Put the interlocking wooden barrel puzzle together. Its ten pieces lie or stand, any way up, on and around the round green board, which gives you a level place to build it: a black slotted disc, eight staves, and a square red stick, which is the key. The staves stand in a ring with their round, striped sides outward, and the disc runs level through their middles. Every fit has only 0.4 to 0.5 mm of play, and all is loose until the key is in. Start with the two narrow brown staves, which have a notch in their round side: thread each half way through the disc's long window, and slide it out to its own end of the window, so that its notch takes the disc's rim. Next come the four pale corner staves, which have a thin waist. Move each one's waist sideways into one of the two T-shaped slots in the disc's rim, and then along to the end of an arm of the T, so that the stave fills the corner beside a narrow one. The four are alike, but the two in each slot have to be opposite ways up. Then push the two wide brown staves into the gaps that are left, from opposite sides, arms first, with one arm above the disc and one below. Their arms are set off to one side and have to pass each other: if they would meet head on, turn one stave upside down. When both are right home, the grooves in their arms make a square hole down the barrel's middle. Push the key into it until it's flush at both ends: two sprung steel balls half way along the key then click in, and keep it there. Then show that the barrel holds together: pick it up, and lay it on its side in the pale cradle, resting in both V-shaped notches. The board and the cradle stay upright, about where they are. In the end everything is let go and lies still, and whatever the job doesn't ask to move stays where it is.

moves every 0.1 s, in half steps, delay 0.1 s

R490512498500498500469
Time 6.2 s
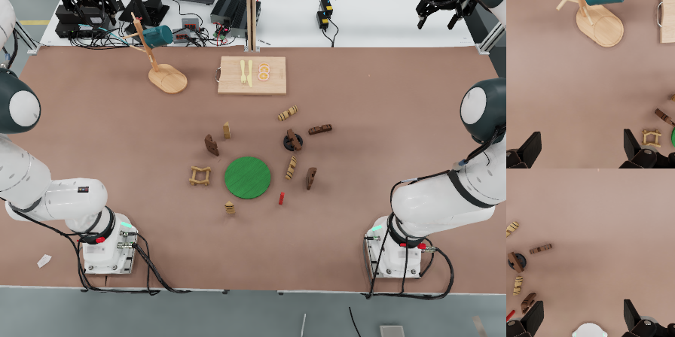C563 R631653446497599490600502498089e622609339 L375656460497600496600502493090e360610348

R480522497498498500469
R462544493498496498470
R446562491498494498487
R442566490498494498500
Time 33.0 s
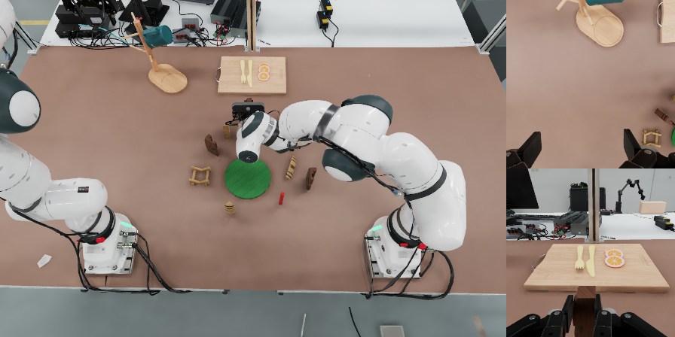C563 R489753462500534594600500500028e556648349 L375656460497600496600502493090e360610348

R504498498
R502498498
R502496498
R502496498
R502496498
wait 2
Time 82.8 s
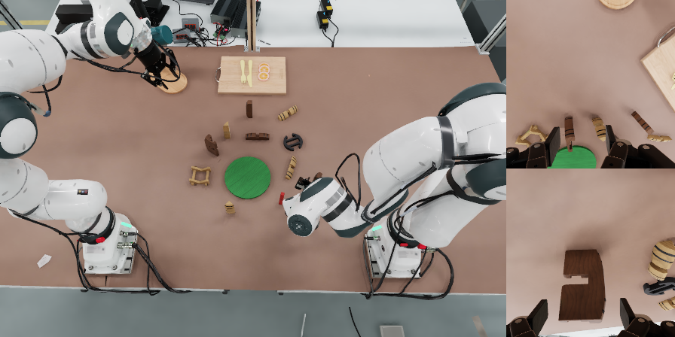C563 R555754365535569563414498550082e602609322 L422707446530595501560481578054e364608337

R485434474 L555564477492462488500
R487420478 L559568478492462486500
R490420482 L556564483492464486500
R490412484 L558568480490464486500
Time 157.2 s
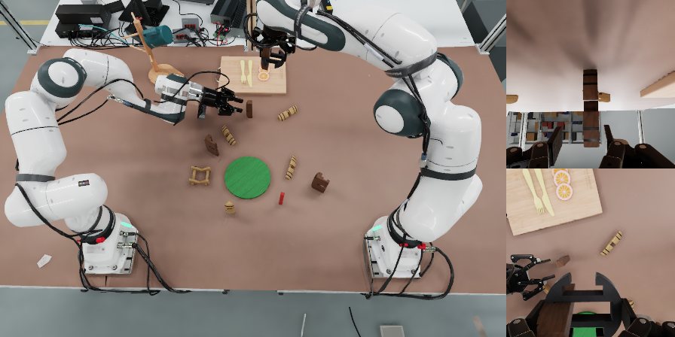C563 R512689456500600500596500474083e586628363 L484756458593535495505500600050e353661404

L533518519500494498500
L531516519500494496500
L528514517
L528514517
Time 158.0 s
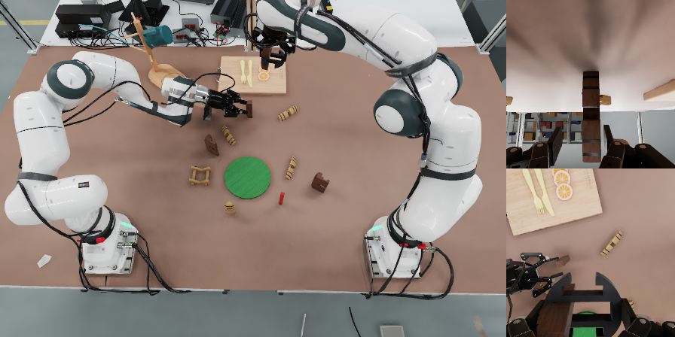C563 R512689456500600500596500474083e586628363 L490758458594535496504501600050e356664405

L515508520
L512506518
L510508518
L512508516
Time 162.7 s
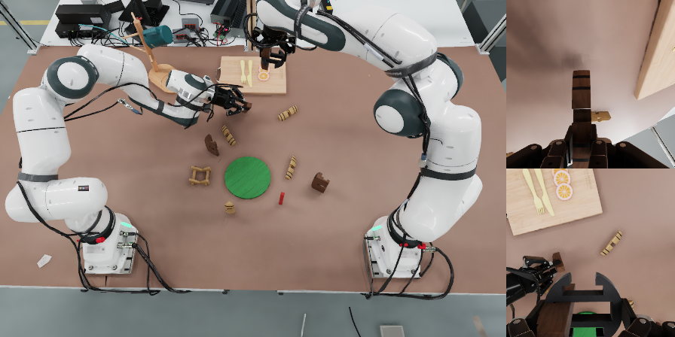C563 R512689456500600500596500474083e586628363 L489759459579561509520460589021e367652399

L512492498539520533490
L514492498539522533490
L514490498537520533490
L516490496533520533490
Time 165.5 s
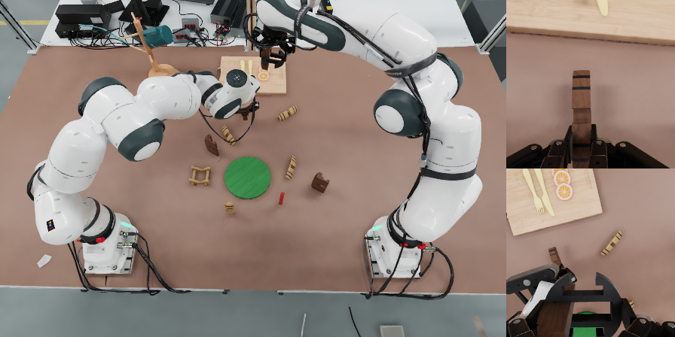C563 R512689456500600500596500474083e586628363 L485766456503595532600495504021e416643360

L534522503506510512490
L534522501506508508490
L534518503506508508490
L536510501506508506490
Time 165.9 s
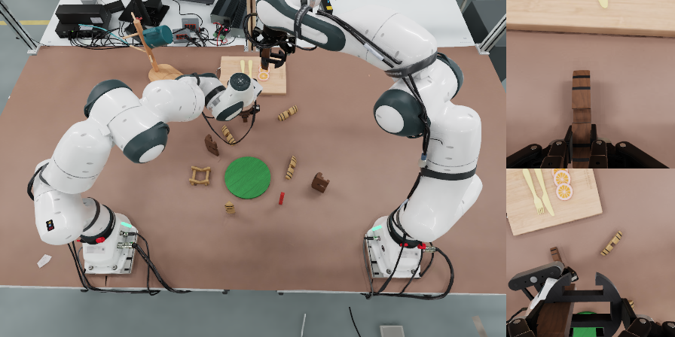C563 R512689456500600500596500474083e586628363 L485770456501595532600498502021e418645360

L536508503506508504490
L538508503506508504490
L538506503506508504490
L538504503506508504490
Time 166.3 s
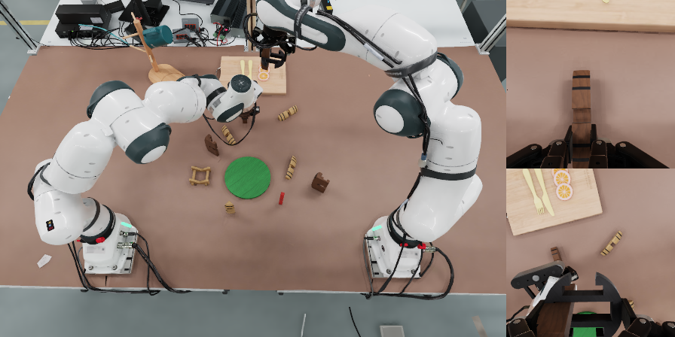C563 R512689456500600500596500474083e586628363 L484772455500595532600499502021e418646361

L538500503506508502490
L538498503506508502490
L538498503506508502490
L538496503506508502490
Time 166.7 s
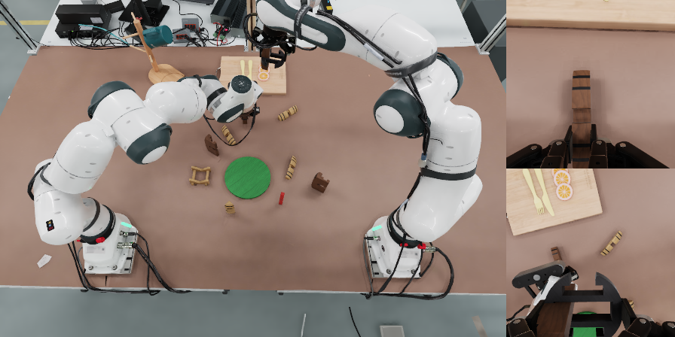C563 R512689456500600500596500474083e586628363 L485772456500595532600499502021e419647361

L534498501504506502490
L526500501504504502490
L512502502
hold
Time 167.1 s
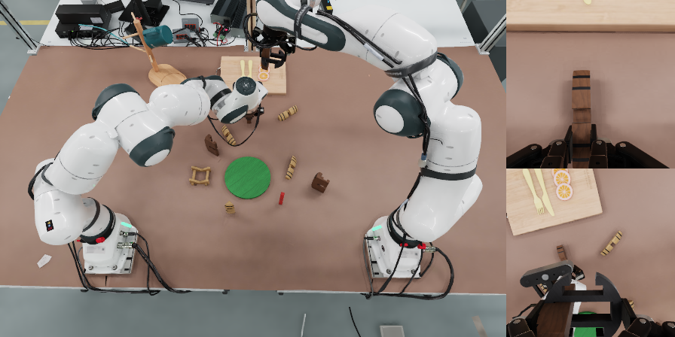C563 R512689456500600500596500474083e586628363 L490772456501594534600499498021e420649360

L492498500
L490496500
L492496496
L496496494
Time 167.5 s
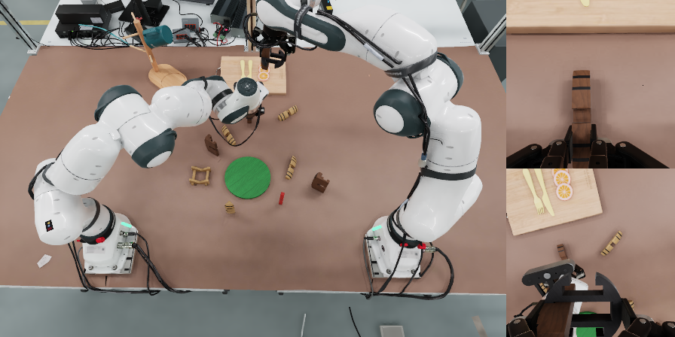C563 R512689456500600500596500474083e586628363 L489772457500594535600500498021e421650360

L498496492
L500496494
L500496494
L500496494
L500496494
L500498494
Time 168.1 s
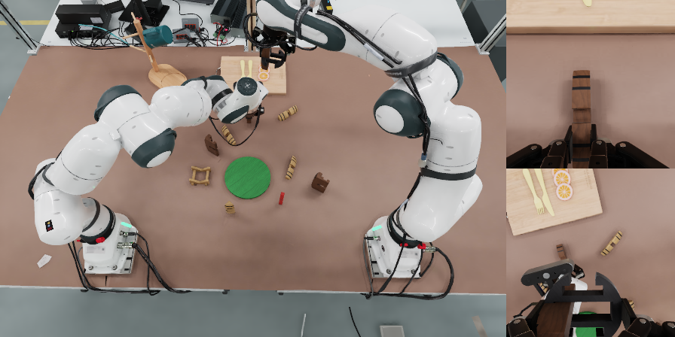C563 R512689456500600500596500474083e586628363 L489772457500594535600500499021e421649360

L500498494
L498500496
L496502496
L496502498
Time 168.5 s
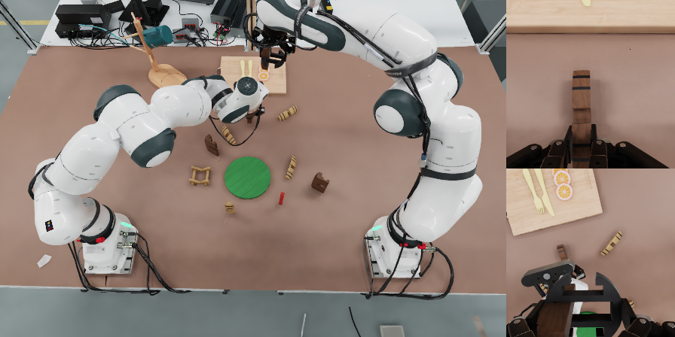C563 R512689456500600500596500474083e586628363 L490772456500594534600500499021e421649360

L496502498
hold
hold
hold
hold
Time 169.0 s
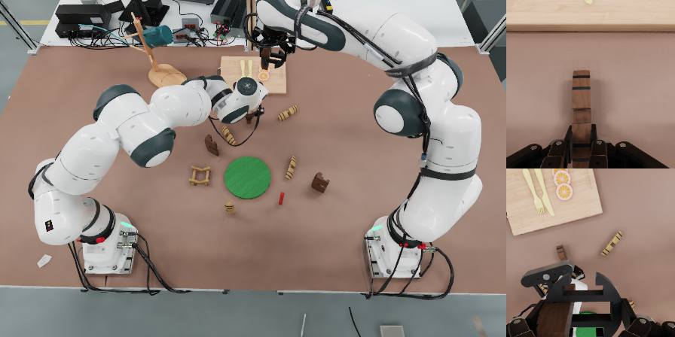C563 R512689456500600500596500474083e586628363 L489772456500594534600500499021e421649360

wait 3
L502502502
L502504502
L502508502
L502514502
L502518504
L502520506
L502520508
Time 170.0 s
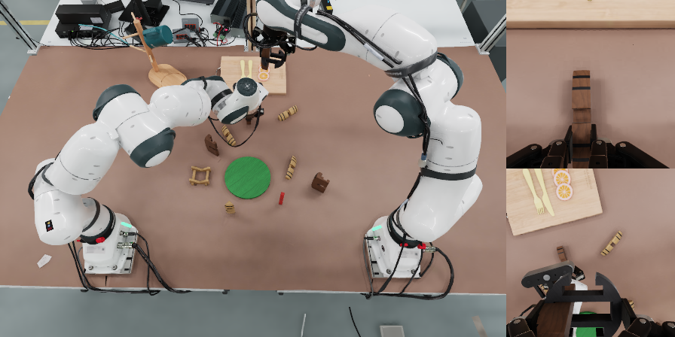C563 R512689456500600500596500474083e586628363 L489773455500594533600500499021e421649360

L504518510
L506516510
L506514512
L508514512
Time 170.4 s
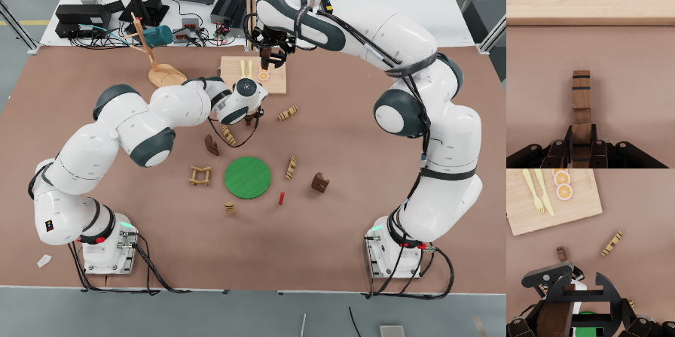C563 R512689456500600500596500474083e586628363 L488773454500594533600500499021e421649360

L508514512
L506514510
L506510510
L506504508
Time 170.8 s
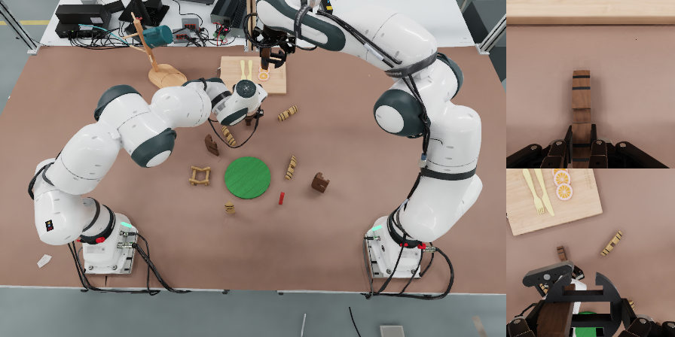C563 R512689456500600500596500474083e586628363 L489775455500594534600500499021e421650360

L506500506
L504500504
hold
hold
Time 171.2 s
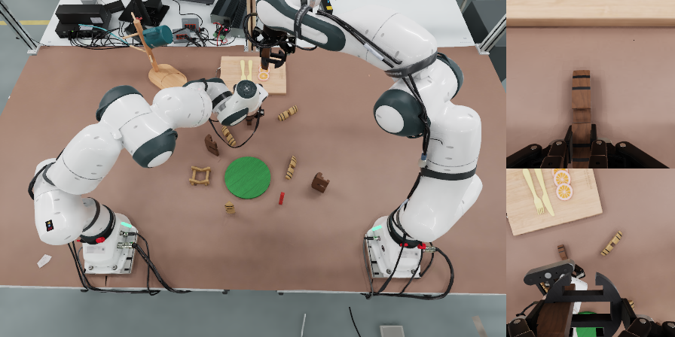C563 R512689456500600500596500474083e586628363 L490775456501594534600499499021e421651361

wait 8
R502496498500506500490
R502492496500510500490
R504482490500522500490 L498502498
R508472484500532500490 L498502500
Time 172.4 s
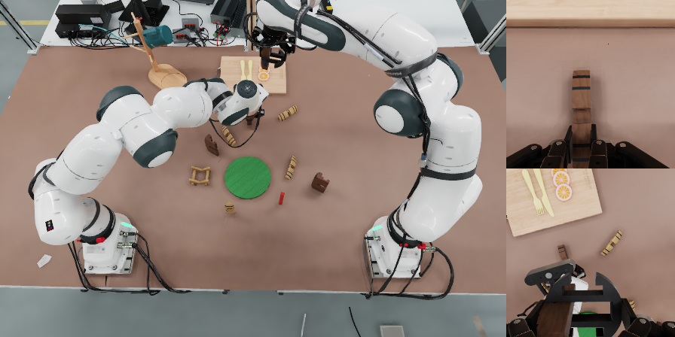C563 R512688456500600501596500471083e586628363 L490775456501594534600500499021e422651361

R511464478498542498490 L498502500500500500529
R513456472498546498490 L498502500500500500529
R513452468500548500490 L498502500500500500529
R513452468500548500490 L500500500500500500520
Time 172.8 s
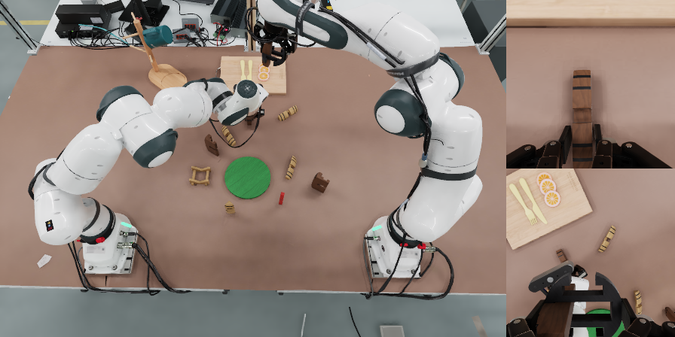C563 R512684455500600500588500453083e587628363 L489776456500594534600500499037e422651361

R515452466500548500490 L502498500500500498507
R517454464498548500490 L502496500
R515456464498548500490 L502490498
R513456464498548500490 L502484494
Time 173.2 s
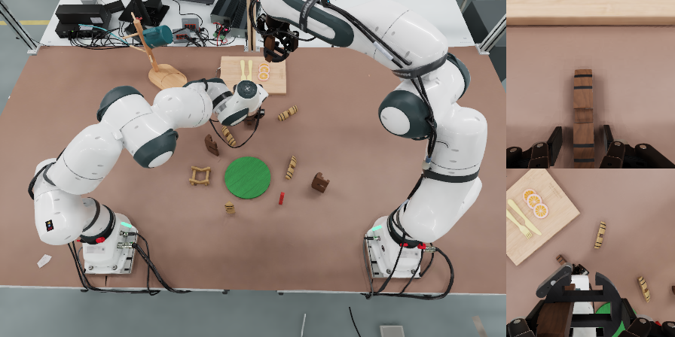C563 R514678453501600501575500434083e588626360 L489776456500594534600500499050e422651361

R513458464498550500490 L504466488
R511456464498550502490 L504450482
R511456464498550502490 L501438476498500498500
R511456464496548502490 L497434470494500500500
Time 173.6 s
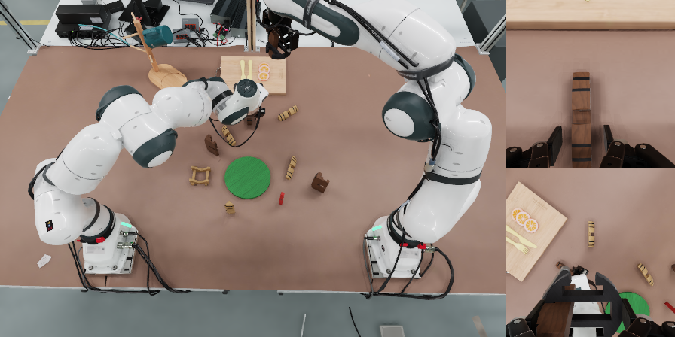C563 R516671449502600502554501416083e589624358 L490772456501594535600499499050e421649360

R509462466496542502490 L491448472490500502500
R507468470496534504490 L487464476486500502500
R503474474496528504490 L489478480484502500500
R503478474496524504490 L494486484484504500500
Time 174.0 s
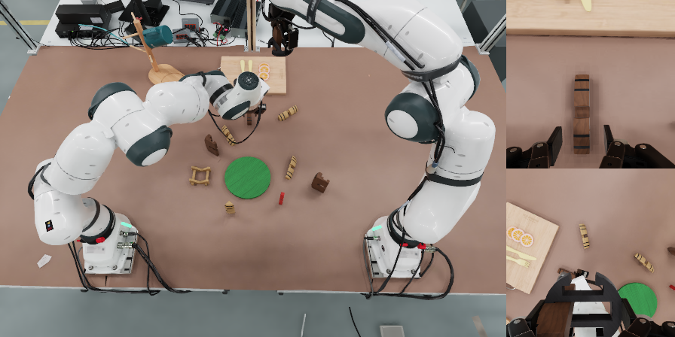C563 R517667447502600502539501408083e589623357 L490767455499595532600500501050e419646360

R503482474496520504490 L500492490478504499500
R501484474496518504490 L504492494472504499500
R501486476496514504490 L508490496474506497500
R501488476494512504490 L510490500478506497500
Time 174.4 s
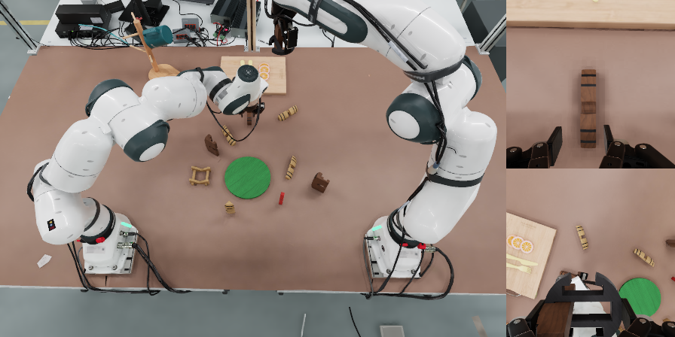C563 R517665446502600502530502405083e590622356 L488766454498597523600502502050e417646362

R499492478494508504490 L512494498484506496500
R499492480494506504490 L514500494490506496500
R497494480496504504490 L516504492492506496500
R498494482496504504490 L516506490494506496500
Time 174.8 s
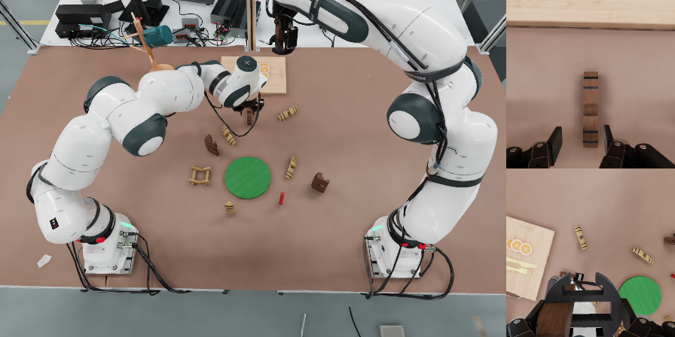C563 R518664446502600502527501404083e590622356 L488765455498598518600502502050e416646365

R500494484 L514504492494506496500
R502498486 L510502498496504498500
R504500490 L506500502
R504504494
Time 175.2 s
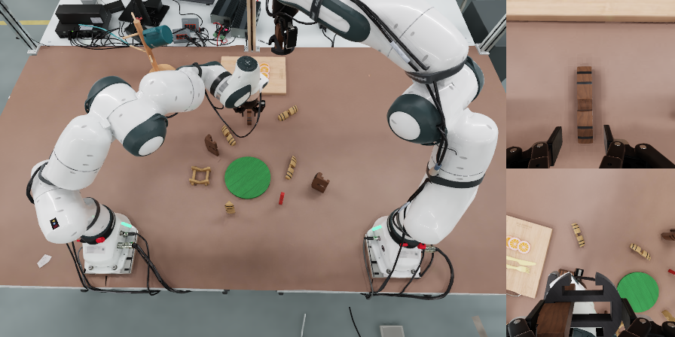C563 R517663444501600501526501403083e590621355 L489765453499599516600501500050e416647366

R504506496
R502506498
R500504500
hold
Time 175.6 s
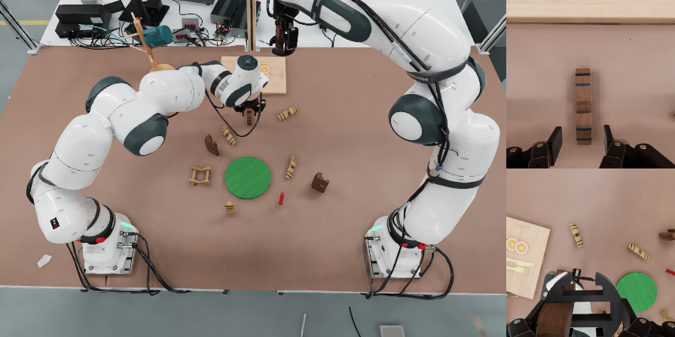C563 R518664443501600500526499403083e590621354 L490765454500599515600500500050e416647366

R498500502
R496498504
R496498504
R496500502
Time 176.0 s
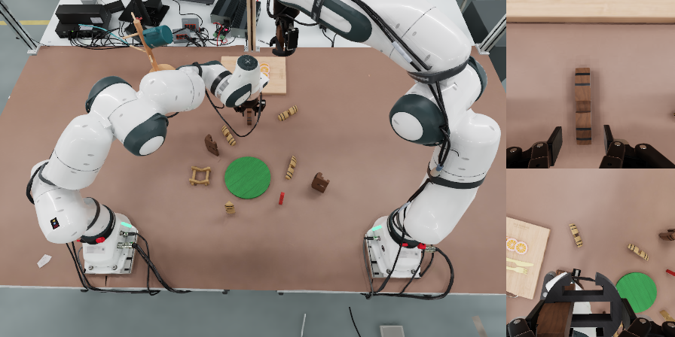C563 R518664443501600500526500403083e591621354 L490765454500599515600500500050e416647366

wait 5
L498504498
L498506500
L498516500
L498524502
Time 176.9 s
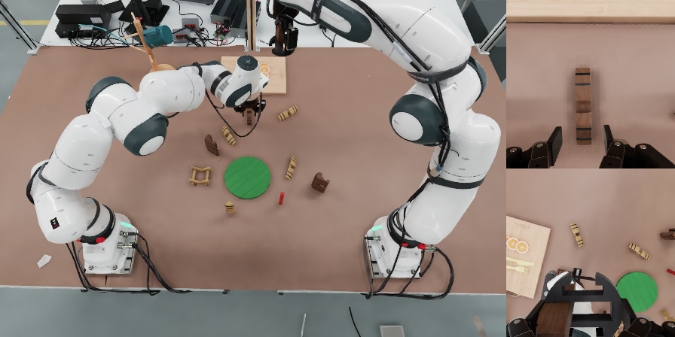C563 R517664443501600500526500403083e591621354 L490766454499599515600501500050e416647366

L500530504
L502532506
L504526510
L508524514
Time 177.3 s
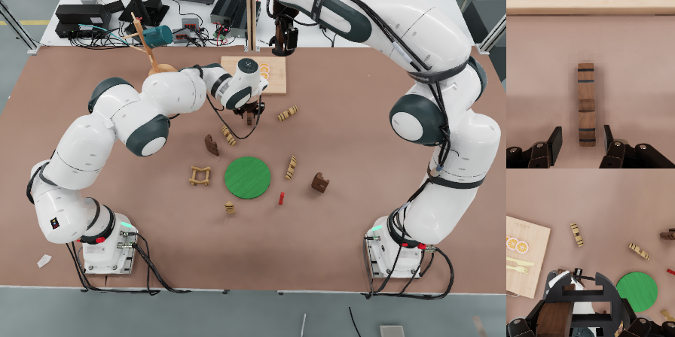C563 R517664443501600500526500403083e591621354 L488770453498599514600502500050e417649367

L510520516504500494500
L510520516504500494500
L510516514504500494500
L510514512
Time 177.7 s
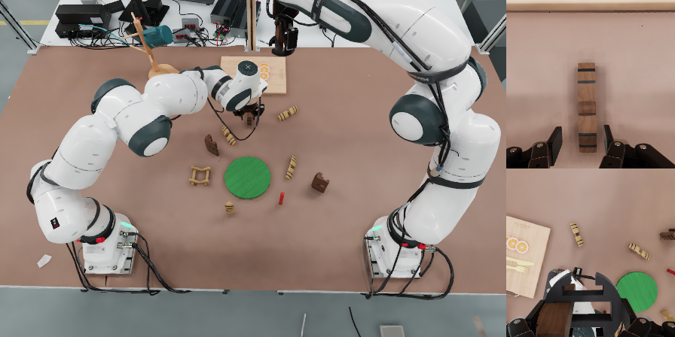C563 R517664443500600500526500403083e591621354 L488773454498599514600502500050e417650367

L512512512
L512508512
L512506512
L510504512
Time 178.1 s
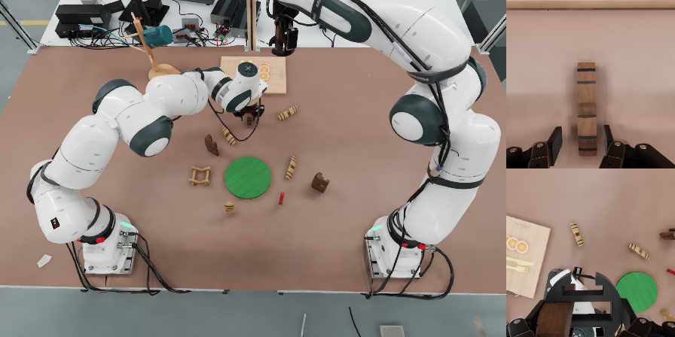C563 R517664443500600500526500403083e591621354 L488774454498599514600502500050e417651368

L510502512
L508502508
L504502506
hold
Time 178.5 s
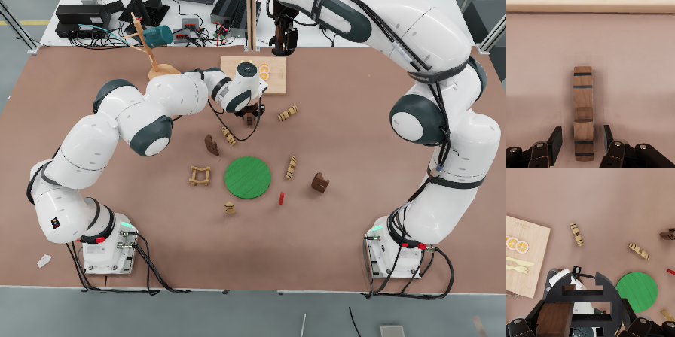C563 R517664443500600500526500403083e591621354 L489774455500599515600500500050e417652368

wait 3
L500500498
L500502498
L500504500
L500504500
L500504500500500500460
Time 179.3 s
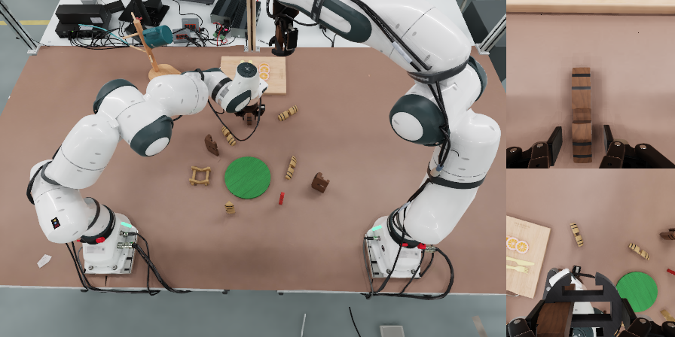C563 R517664443500600500526500403083e591621354 L489774455500599516600500500050e417652369

L500502500500500500460
L500502500500500500460
L500500500500500500468
L500500500500500500479
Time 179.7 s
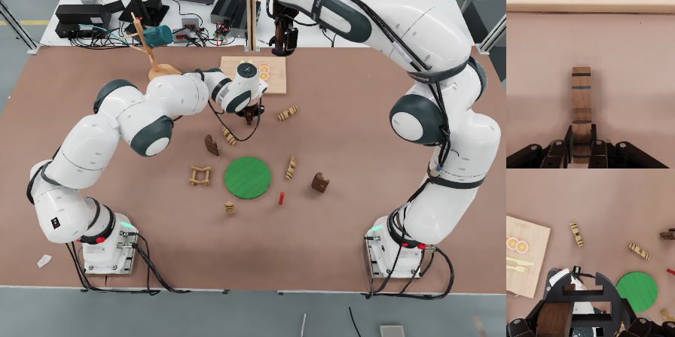C563 R517664443500600500526500403083e591621354 L489775455500599516600500500021e418652369

L500500500500500500479
L500500500500500500479
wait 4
L500492500
L500484500
L504468498502500502490
L508450496504498504490
L520440485514494510490
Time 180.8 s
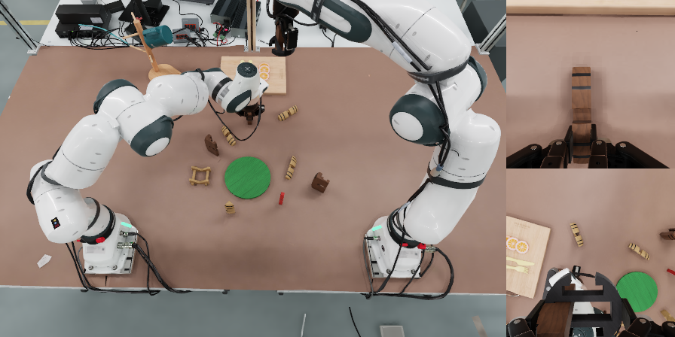C563 R517664443500600500526500403083e591621354 L491773456501599516600499500021e418652367

L529436473522490515490
L537432461535484521490
L543432453541482525490
R498502500 L541430451547480527490
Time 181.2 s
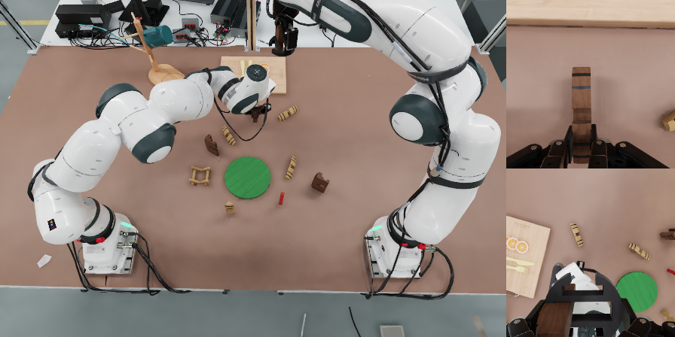C563 R517664443500600500526500403083e591621354 L497767453497597526600502503021e421651362

R496504496 L537432457549480527490
R492508492500498500490 L529432463553478525490
R490510486500496500490 L525432469555478525490
R475526469500492500490 L519430469559480522490
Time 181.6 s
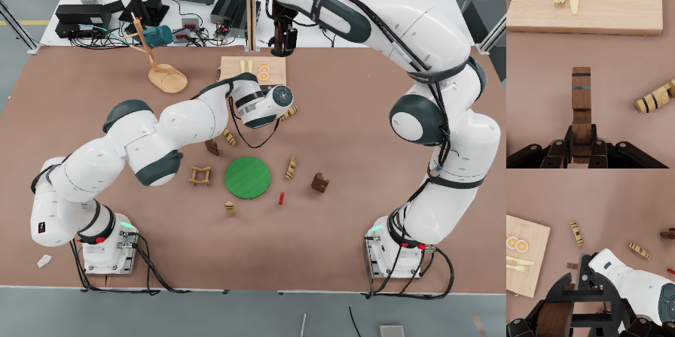C563 R516664443500600500526500404083e590621354 L506758441483587546598512514021e428653346

R463538453500488498490 L517424470559480522490
R471532455500490498490 L508438484546486515490
R469534445500488498490 L502436486546486515490
R468534441502488498490 L496432488548486513490
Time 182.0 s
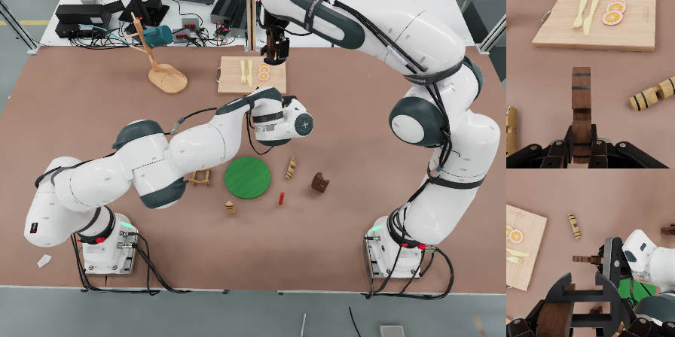C563 R509671438500600499531499405083e589621353 L510752434474575561596516522021e432657335

R477526447502490498490 L490434494544486513490
R474530441504488498490 L494428482546486513490
R472534437504486496490 L493422474550486513490
R481530444504488496490 L491426480546488511490
